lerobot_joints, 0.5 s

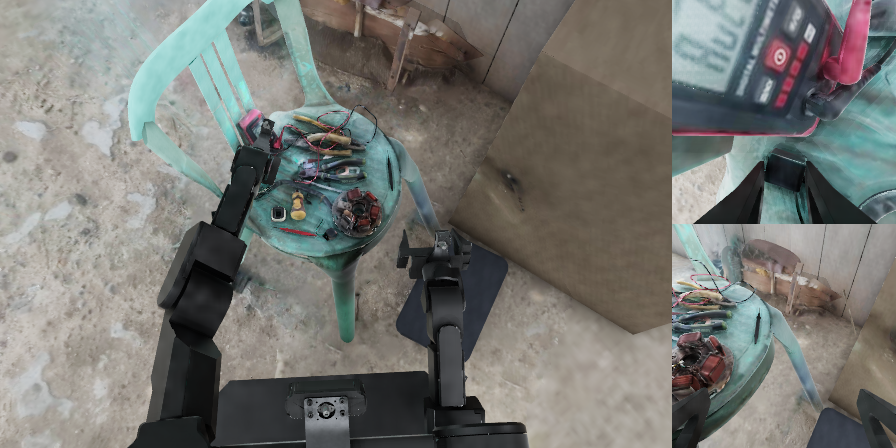R joints 3 4 -2 -114 -5 0 42, 436 -231 120, 93 -1 -36, -1 -100 -1, 100. L joints 55 -4 -39 34 24 1 -61, 663 141 21, 39 5 -92, -30 -94 -18, 27. Camera 63 -8 1180, 36 -2 -93, -5 -100 1
{"right_j1.pos": 2.7, "right_j2.pos": 4.2, "right_j3.pos": -2.2, "right_j4.pos": -113.6, "right_j5.pos": -5.4, "right_j6.pos": 0.0, "right_j7.pos": 41.9, "right_grip.pos": 100, "left_j1.pos": 55.0, "left_j2.pos": -4.3, "left_j3.pos": -39.5, "left_j4.pos": 33.9, "left_j5.pos": 23.6, "left_j6.pos": 1.1, "left_j7.pos": -61.3, "left_grip.pos": 27}

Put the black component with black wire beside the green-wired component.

{"right_j1.pos": 2.5, "right_j2.pos": 4.1, "right_j3.pos": -2.1, "right_j4.pos": -113.9, "right_j5.pos": -5.2, "right_j6.pos": -0.1, "right_j7.pos": 42.3, "right_grip.pos": 99, "left_j1.pos": 53.9, "left_j2.pos": -7.6, "left_j3.pos": -38.8, "left_j4.pos": 46.2, "left_j5.pos": 24.1, "left_j6.pos": 2.8, "left_j7.pos": -70.3, "left_grip.pos": 0}
